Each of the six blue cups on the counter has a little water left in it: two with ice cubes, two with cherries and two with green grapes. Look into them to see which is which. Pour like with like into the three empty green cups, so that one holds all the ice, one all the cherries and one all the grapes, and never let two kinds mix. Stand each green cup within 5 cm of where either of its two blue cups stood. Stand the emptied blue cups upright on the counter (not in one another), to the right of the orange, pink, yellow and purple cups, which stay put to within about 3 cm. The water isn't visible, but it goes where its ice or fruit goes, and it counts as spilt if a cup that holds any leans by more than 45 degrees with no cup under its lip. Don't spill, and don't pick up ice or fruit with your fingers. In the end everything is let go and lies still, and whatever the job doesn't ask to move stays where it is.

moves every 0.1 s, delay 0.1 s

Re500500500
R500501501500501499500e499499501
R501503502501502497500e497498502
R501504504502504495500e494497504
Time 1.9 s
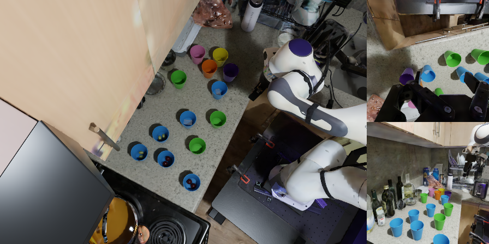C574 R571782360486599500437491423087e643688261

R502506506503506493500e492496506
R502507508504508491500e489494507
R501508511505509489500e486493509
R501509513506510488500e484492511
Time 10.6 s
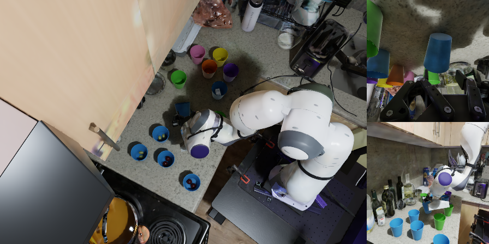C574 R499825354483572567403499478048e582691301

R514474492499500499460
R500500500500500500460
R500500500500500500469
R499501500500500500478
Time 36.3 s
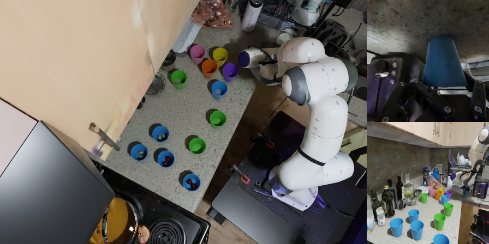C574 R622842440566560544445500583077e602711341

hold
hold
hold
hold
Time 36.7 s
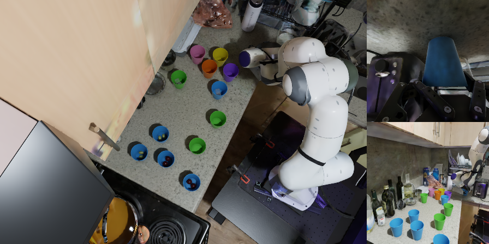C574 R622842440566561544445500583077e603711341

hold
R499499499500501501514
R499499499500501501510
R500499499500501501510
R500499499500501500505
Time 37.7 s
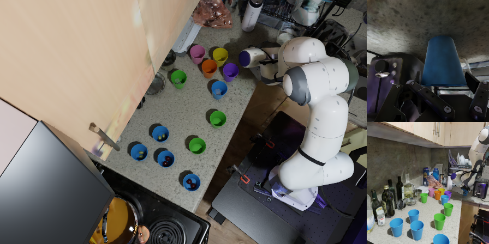C574 R622842440566561544445499584087e603711341

hold
hold
R497490497
R493481495
R489468492
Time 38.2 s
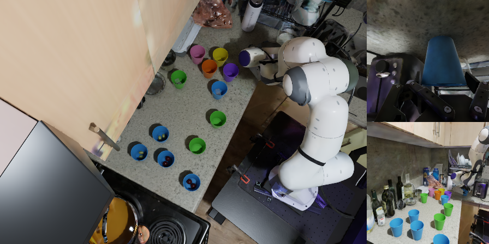C574 R621841440566561543446499584087e603710340

R487459488
R485454482
R484454478500499499500
R478465473
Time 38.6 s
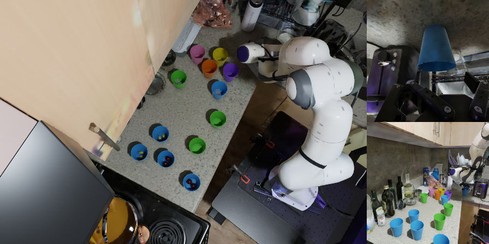C574 R616830439565562544445498584087e603705335

R474477469499498499500
R469488465
R466495463498498499500
R465497464499498500500
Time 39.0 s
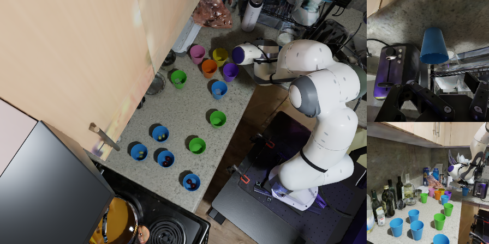C574 R606825432563564545443499582087e601699328

R465497465
R466496466500499500500
R466496467
R465496467501500501500
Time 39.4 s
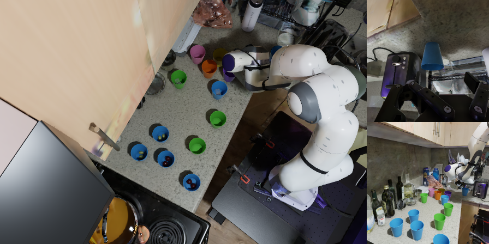C574 R594825423560566545440500580087e598697325

R465496467501500501500
R466496468501500501500
R467496468502500501500
R466496468502500501500
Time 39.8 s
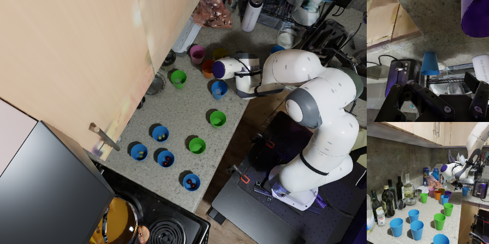C574 R581825415558568545438501578087e596695321

R466497468502500501500
R466497468502500501500
R466496469502500501500
R467496470501500501500
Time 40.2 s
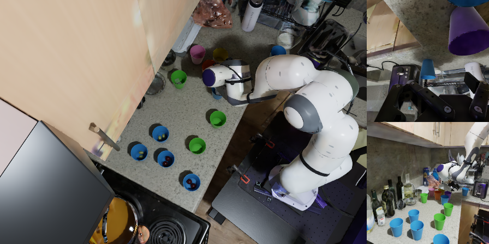C574 R569825406555569546435500576087e593694318

R467496470
R467496471502500501500
R466497471502500501500
R465497472
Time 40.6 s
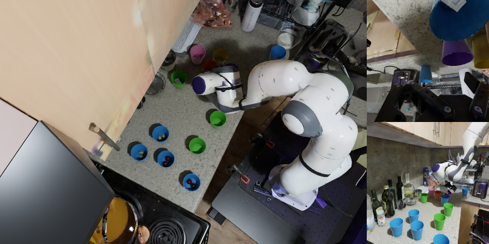C574 R557825397553571546433501575087e590694316

R465500472502500501500
R465502475
R475502484
R479507488502502500500
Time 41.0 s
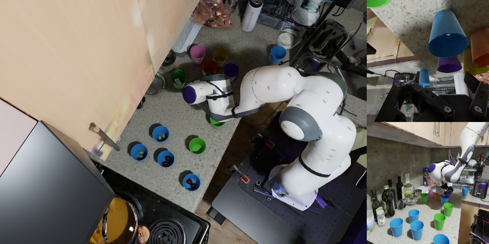C574 R547825388551572548431500573087e587694314

R482511491
R483514492501502501500
R483514492
R487511495502503500500
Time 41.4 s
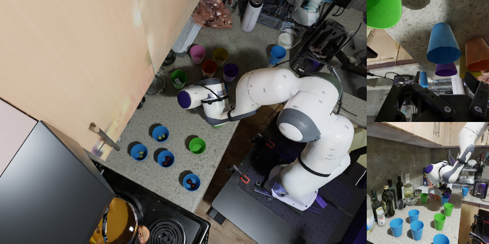C574 R542827385549573548430501572087e585695314

R489510496502503500500
R490509497502503500500
R491509497502503500500
R491509497502503500500
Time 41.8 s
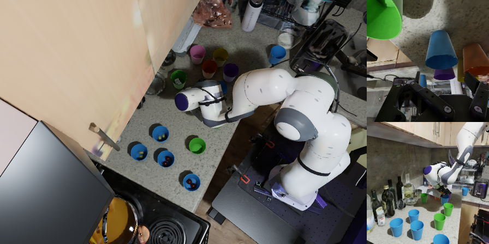C574 R539828383549573547430501571087e583696315

R491509496502503500500
R491509496503503500500
R493507498503503500500
R495505499503503500500
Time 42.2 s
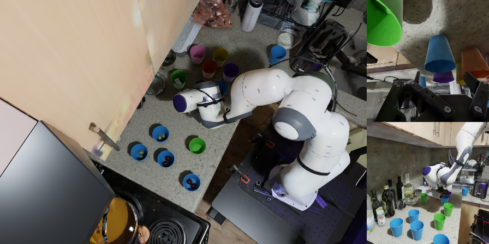C574 R537830382548574547430501571087e582697316

R497504501503503500500
R498503502503504500500
R498503502503503499500
R498504501503503499500
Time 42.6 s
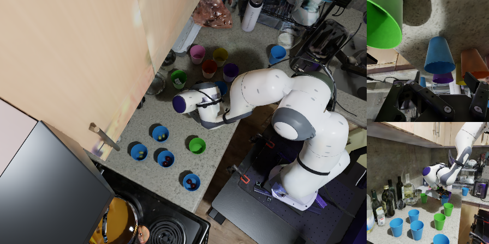C574 R537830382549573547430500572087e582697316

R498504501502503500500
R498504501
R500502502
R501500502
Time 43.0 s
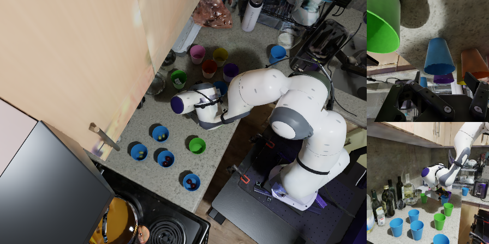C574 R536831382550573547432499573087e581698317

R501499502
R501498501
hold
hold
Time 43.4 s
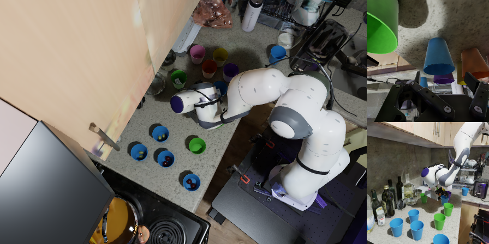C574 R537831382550573547432499574087e580699317

hold
R501505502
R501512504
R501520507
R500528509
R500532511
R499534512
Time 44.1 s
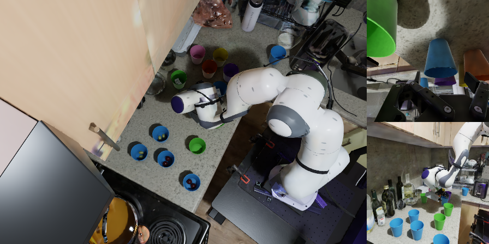C574 R539836384552572547433500574087e579701319

R502531513
R505526514
R508518515
R510512515500498502500
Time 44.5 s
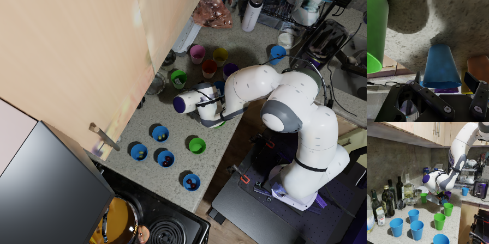C574 R541843387553571547433501574087e577705323

R510508513500498503500
R509506511499498503500
R506506507499498503500
R503506503499498503500e503498500
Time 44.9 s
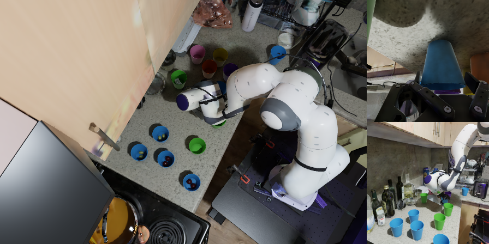C574 R545843390553571547433500575087e577705324

R501505501499497503460
R500505499499497502460
R499504498499497502460
R499504498499497502460
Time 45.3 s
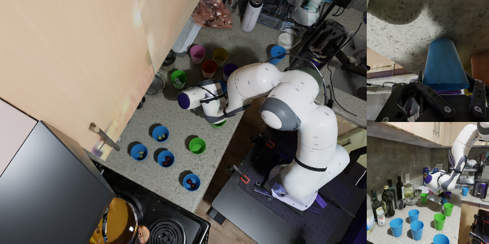C574 R545844391552571547433499575078e578705324

R499504498499497502460
R499504497499498502460
R499504497
R499504497
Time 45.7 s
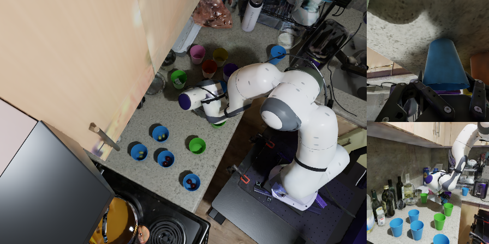C574 R545844391551571548432499573078e578705324

R499504497
R499504497
R499496497
R499487497
R499473497
R501459497
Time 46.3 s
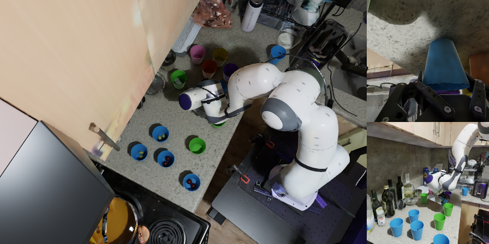C574 R544843391550572549432498573078e579703322

R502444496
R503433494
R506433493
R509436492498501498490
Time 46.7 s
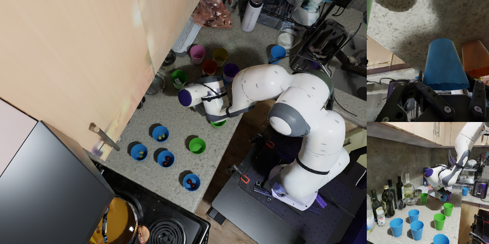C574 R542829392548573549431496572078e583697317

R511455492498501497490
R512473492498501497490
R511487493497502497490
R510494493497502497490
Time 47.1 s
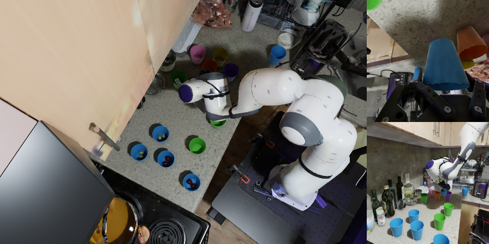C574 R542819391547572550431495572078e587692311

R509495495497502497490
R507494496497502497490
R505494497498501498490
R503494499
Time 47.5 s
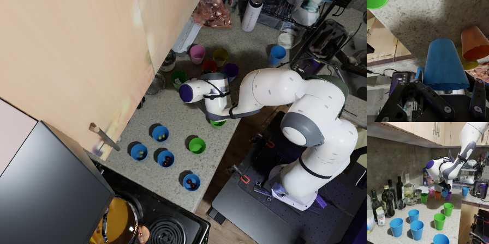C574 R544819390549573548431499573078e587692310

R501495500
R500497500
hold
hold
